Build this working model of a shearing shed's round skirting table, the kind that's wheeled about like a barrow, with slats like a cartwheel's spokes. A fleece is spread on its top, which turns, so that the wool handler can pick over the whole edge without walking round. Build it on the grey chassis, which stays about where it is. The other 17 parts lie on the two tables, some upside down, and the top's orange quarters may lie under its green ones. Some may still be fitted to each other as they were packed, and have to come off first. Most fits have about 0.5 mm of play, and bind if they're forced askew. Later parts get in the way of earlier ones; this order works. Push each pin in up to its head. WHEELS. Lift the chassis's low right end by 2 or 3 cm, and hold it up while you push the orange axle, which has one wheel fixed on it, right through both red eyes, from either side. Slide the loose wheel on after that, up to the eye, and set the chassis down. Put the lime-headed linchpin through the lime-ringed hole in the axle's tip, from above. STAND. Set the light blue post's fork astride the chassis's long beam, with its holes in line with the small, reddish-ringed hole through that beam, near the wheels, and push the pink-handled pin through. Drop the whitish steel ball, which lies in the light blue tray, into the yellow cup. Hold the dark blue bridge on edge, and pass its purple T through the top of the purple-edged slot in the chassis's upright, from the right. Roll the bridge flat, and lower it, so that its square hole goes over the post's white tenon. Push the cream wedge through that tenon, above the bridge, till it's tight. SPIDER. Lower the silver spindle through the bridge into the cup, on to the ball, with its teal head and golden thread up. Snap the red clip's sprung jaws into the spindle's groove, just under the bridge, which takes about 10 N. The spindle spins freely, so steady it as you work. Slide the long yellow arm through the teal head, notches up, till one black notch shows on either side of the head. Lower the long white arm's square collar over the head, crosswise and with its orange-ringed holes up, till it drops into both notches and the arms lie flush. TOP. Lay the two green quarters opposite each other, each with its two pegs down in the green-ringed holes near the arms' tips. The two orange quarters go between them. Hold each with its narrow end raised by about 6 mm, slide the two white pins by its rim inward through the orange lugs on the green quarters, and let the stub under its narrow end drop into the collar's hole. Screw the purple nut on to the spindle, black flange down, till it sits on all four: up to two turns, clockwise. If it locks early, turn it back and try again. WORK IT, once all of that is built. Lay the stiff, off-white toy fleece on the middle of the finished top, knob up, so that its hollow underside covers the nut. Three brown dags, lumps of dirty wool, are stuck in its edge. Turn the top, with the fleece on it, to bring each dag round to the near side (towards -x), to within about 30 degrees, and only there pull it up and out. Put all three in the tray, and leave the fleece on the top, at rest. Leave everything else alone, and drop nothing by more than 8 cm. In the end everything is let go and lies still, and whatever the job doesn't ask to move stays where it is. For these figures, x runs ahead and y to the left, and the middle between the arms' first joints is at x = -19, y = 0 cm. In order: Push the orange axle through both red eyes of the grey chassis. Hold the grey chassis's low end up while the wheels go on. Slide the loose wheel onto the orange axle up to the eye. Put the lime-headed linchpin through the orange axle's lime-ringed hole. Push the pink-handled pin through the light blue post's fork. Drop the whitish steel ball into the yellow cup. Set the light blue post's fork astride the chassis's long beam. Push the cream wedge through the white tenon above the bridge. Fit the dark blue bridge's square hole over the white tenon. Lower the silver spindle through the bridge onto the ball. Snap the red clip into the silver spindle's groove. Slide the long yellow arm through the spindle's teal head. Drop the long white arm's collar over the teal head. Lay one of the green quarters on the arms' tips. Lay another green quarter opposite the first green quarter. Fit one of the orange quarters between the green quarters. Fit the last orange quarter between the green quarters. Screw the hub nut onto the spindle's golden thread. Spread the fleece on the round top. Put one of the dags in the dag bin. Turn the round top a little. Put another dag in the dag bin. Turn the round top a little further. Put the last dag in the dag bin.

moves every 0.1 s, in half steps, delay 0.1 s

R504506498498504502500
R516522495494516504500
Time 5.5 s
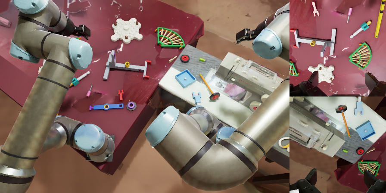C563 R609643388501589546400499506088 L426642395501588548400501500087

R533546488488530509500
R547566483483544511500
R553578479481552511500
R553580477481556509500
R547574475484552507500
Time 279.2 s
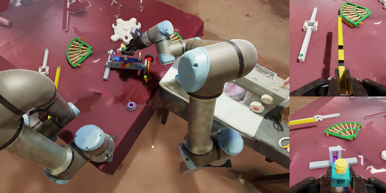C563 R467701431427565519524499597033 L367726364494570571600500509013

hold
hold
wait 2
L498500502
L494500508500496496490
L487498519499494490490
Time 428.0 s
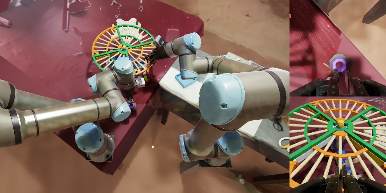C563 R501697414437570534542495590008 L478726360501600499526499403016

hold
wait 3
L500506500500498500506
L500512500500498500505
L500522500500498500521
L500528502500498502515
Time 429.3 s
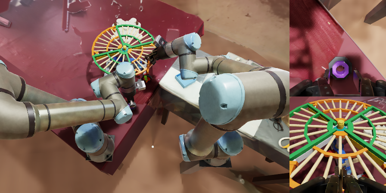C563 R501697414437570534542495590008 L478735361501600499529499404050

L500524500500498502505
L498528500500498500505
L498530500
L498526500
L500524500
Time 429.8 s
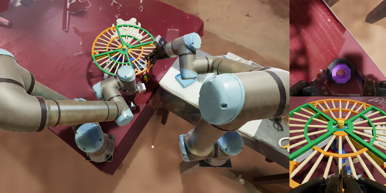C563 R501697414437570534542495590008 L478741361500600499530499405058

L498520500
L498514500
L498504500500500500460
L500502498500500500460
L500500498500500500460
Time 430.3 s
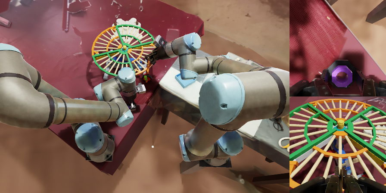C563 R501697414437570534542495590008 L478744361500600499530499405049

L500500498500500500460
L498498500500500500461
L500500500500500500461
L500500500500500500461
hold
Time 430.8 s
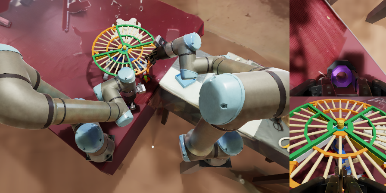C563 R501697414437570534542495590008 L478744361500600499530499405038

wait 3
L500496500
L500492500
L500480500
L500472500
L500466500
L500466502
L502466502
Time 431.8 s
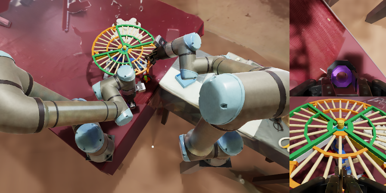C563 R501697414437570534542495590008 L478739360500600499530499405038

L502466502
L500466500
L500470500
L500472500
L502472500
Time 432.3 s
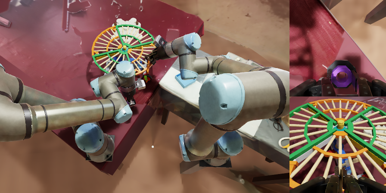C563 R501697414437570534542495590008 L478732360500600499530499405038

L502480502
L502490502
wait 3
L500496500
L502492502500494500490
L504484504500486500490
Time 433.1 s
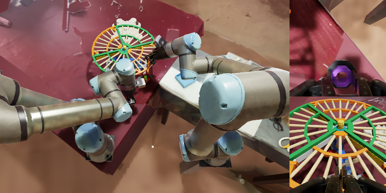C563 R501697414437570534542495590008 L478728361500600499531499405038

L508478506500476500490
L508470506500468500490
L510462507500462500490
L510454507500456500490
L510448507500452500490
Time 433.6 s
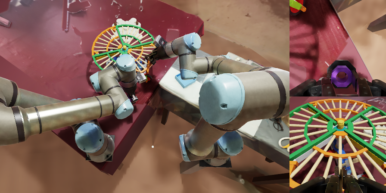C563 R501697414437570534542495590008 L480722362500600499550499414038

L508444508500448500490
L508438508500444500490
L506436506500442500490
L504432504500440500490
L502432504500440500490
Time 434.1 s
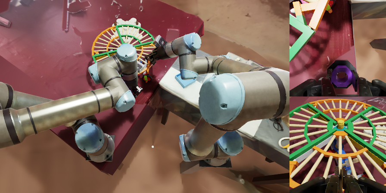C563 R501697414437570534542495590008 L482707363501600500584499446038

L500430502502440500490
L496432500502440502490
L494432498502442502490
L492436498500444500490
L492440496500448500490
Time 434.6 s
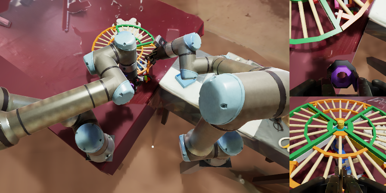C563 R501697414437570534542495590008 L481693364500600500599500485038

L490444497500452500490
L490450497500458500490
L490458497502464500490
L492466496502472500490
L494474496500478500490
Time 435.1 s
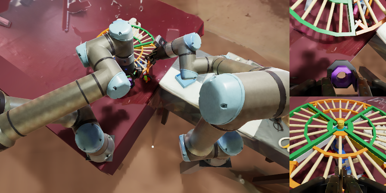C563 R501697414437570534542495590008 L479682363500600501598500519038

L496484498500488500490
L496494498500494500490
hold
hold
hold
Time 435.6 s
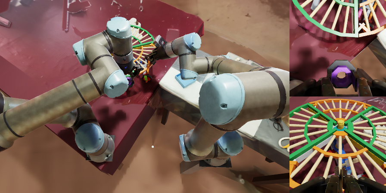C563 R501697414437570534542495590008 L479679362500600501597499526038

hold
L500500502500498500490
L502498508500490500490
L505494518500480500490
L508490530500468500490
L510488539500458500490
L511488549500450498490
L511486557502442498490
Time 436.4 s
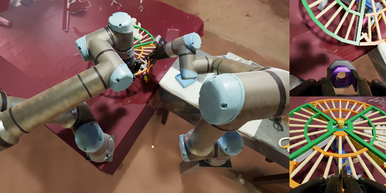C563 R501697414437570534542495590008 L480678368500600501589500546038

L510486568502436498490
L508488574502430500490
L505490582500426500490
L501494588500422500490
L498496594502418498490
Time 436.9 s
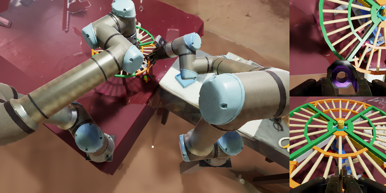C563 R501697414437570534542495590008 L482676383499600502554499584038

L492500597502418498490
L488502597502418498490
L482506597500420500490
L480510595502422498490
L473512594502426498490
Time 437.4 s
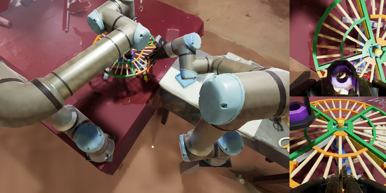C563 R501697414437570534542495590008 L479676405499600502493498600038

L471514590502432498490
L471514582500438500490
L470514572500444500490
L472512562502450500490
L475512552502460498490
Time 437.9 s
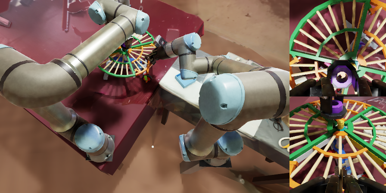C563 R501697414437570534542495590008 L473679423498600502445497584038

L482510539502470500490
L489506525500482500490
L497502510500492500490
L498500504
hold
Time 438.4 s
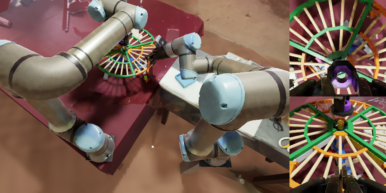C563 R501697414437570534542495590008 L470681430498600503431497573038

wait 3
L500502500
L500504500
L500510500
L500512498
L500514498500500502490
L500512498
